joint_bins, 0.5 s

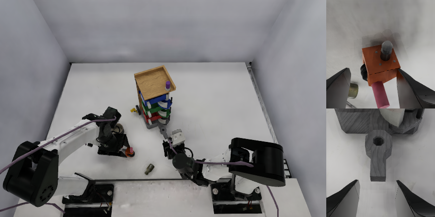R joints 73 95 18 57 49 15, 211 -28 62, 90 37 -22, 38 -92 1, 36. L joints -24 80 42 -53 9 -103, 170 166 42, -6 -14 -99, 98 -18 -3, 47. Camera -109 9 852, 53 -2 -85, -2 -100 1

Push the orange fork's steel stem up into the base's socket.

128 128 128 128 128 128 100 128 128 128 128 129 129 149
